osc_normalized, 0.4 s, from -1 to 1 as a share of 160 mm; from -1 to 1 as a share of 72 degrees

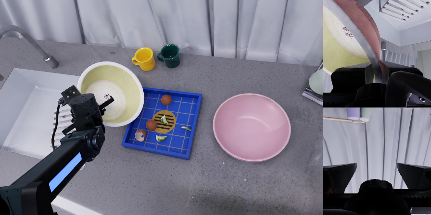R 248 -253 285, 100 -1 -5, 1 100 -1, 84. L 476 425 213, 62 57 -54, -66 75 2, 6. Camera 157 4 850, 44 24 -87, 11 -97 -21

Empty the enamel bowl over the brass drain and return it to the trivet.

[0.000, 0.000, 0.000, 0.000, 0.000, 0.000, -1.00, -0.144, 0.325, -0.228, -0.409, -0.055, 0.309, 1.00]
